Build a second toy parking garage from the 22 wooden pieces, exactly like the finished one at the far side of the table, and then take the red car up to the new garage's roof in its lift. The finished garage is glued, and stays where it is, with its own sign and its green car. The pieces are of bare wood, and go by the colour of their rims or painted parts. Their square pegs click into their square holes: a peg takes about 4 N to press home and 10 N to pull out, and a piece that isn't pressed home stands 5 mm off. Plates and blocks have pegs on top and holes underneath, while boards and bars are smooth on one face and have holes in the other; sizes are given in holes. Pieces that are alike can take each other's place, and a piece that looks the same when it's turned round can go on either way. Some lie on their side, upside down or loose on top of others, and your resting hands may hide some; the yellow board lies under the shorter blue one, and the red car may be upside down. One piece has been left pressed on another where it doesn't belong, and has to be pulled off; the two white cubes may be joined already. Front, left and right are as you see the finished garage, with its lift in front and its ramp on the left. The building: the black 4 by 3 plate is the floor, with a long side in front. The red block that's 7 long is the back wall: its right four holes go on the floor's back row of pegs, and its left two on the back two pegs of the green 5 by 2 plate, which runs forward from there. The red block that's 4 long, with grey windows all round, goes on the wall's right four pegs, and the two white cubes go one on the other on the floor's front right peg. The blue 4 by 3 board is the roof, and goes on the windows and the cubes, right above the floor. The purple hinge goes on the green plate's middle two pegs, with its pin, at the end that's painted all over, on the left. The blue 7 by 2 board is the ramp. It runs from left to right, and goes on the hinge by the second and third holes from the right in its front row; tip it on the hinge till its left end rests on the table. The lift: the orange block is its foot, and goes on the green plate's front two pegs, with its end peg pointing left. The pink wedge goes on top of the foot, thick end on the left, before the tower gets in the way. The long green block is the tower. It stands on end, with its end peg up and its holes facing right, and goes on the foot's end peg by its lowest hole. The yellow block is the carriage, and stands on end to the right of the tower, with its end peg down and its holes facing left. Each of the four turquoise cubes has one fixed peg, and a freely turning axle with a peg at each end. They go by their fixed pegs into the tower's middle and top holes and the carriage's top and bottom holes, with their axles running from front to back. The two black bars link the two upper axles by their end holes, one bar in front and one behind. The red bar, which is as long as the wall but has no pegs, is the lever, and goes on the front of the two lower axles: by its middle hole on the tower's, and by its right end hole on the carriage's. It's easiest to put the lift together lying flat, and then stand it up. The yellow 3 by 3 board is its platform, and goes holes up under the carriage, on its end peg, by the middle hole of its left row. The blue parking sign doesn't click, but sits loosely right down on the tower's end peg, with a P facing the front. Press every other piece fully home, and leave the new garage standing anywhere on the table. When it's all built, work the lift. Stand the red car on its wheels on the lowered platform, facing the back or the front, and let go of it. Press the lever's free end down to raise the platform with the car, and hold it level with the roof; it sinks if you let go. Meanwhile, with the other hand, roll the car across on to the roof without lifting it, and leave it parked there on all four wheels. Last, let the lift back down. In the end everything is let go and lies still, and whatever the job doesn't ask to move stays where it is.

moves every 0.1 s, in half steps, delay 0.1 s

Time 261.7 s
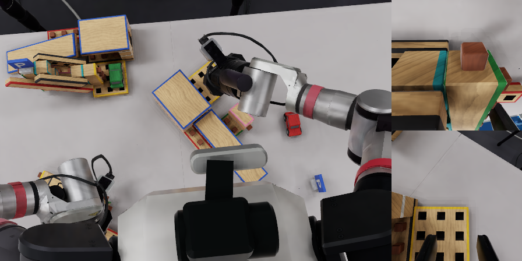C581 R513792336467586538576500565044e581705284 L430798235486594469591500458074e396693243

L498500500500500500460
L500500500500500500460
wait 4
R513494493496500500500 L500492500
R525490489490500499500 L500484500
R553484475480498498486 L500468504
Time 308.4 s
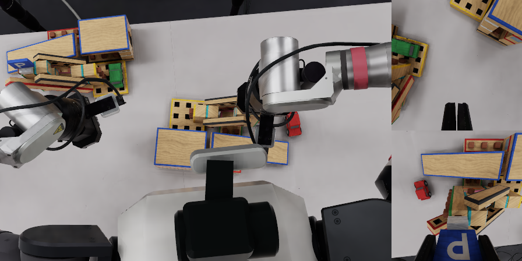C581 R535751304500600501400500507046e594663298 L439766296524597511540501408000e389680241

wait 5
R500502502
hold
R500504500
R500504500
R502504500
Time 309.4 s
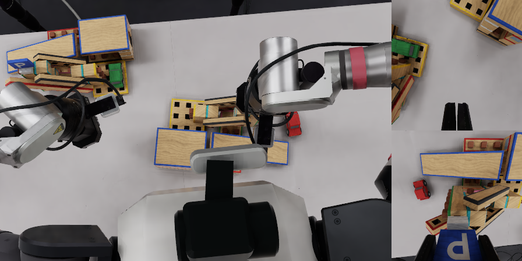C581 R535751305500600501400500507046e594664298 L439766296524597511540501408000e389680241

R502504498
R502506498
R500506498
R500506500
R500506500
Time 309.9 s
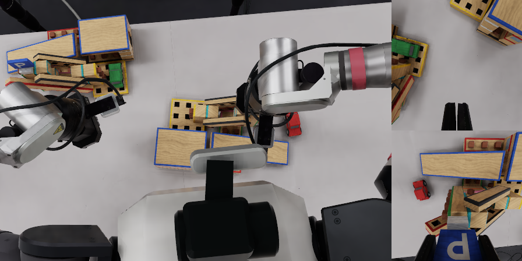C581 R535752305500600501400500506046e594664298 L439766296524597511540501408000e389680241

R502506498
R500506498
R500506498
R500508498
R500506498
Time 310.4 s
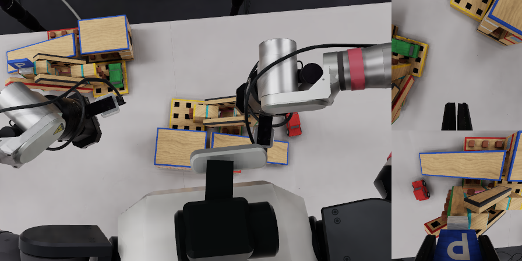C581 R535753305500600501400500506046e594665298 L439766296524597511540501408000e389680241

R500506498e496494504
R502506498
hold
R500502500
R500504500
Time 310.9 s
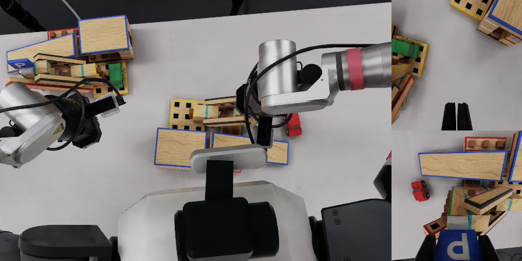C581 R535755305500600501400500506046e593664298 L439766296524597511540501408000e389680241

hold
hold
R500504498
R500504498
R500500500
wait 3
R500500500500500500514
R500500500500500500514
R500500500500500500512
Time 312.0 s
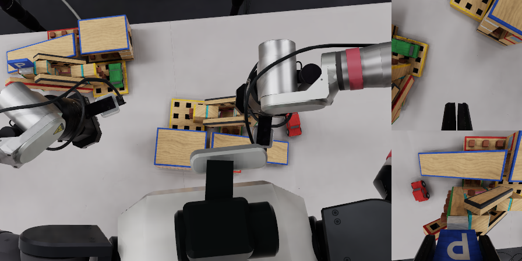C581 R535755305500600501400500507052e593664298 L439766296524597511540501408000e389680241

hold
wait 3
R500492500
R500482500
R500460502502502500500
R502444502502504500500
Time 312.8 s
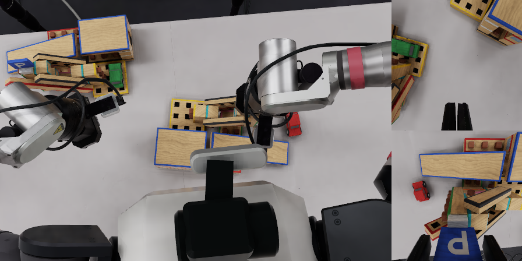C581 R535753304500600500400500507058e593663298 L439766296524597511540501408000e389680241

R508428501504524502500
R514418499506542503500
R522426498510562505500
R528438499511580507500
R534470498511584509500
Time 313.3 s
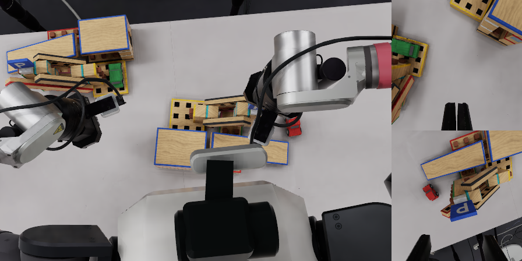C581 R539735304499600505411496545058e600653294 L439766296524597511540501408000e389680241

R532496497511586509500
R535524494509586511500
R535540494509586513500
R537550490506586517495
R535552492508586519495
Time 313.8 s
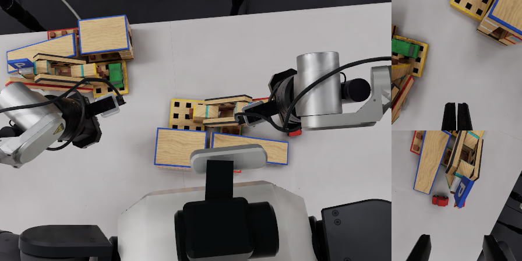C581 R547736303497599516466484593058e608653288 L439766296524597511540501408000e389680241

R537552490506586519495
R535552490506584521500
R535560490506584523500e530548461
R536568488505584525500e529556457
R535586492505582527500
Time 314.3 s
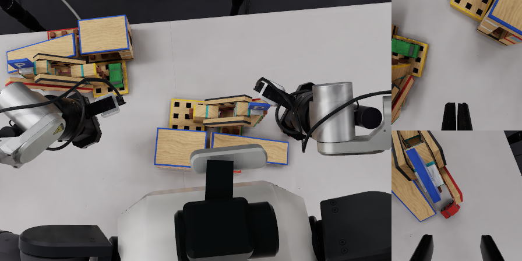C581 R555750302495596527547479586053e616662280 L439766296524597511540501408000e389680241

R531602491505576527500
R531616491504568523500
R527624491504560523500e508644368
R527618493502554520500e492628370
R527608493501544514500e476596401
